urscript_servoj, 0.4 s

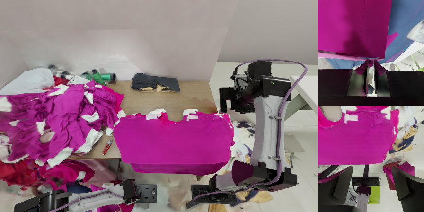R joints -12 85 111 -86 -6 -11, 276 -241 315, 50 -1 -87, 0 -100 0, 87. L joints 112 139 76 -19 0 91, -190 563 -143, -5 12 -99, 36 -92 -13, 9. Camera -108 70 822, 63 1 -78, 1 -100 -1
servoj([-0.2107, 1.4811, 1.9332, -1.5090, -0.0973, -0.1860]) # right
rq_move(0) # right
servoj([1.9620, 2.4316, 1.3208, -0.3252, -0.0003, 1.5812]) # left
rq_move(228) # left

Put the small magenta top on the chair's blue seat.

servoj([1.9616, 2.4321, 1.3268, -0.3354, 0.0028, 1.5817]) # left
rq_move(255) # left
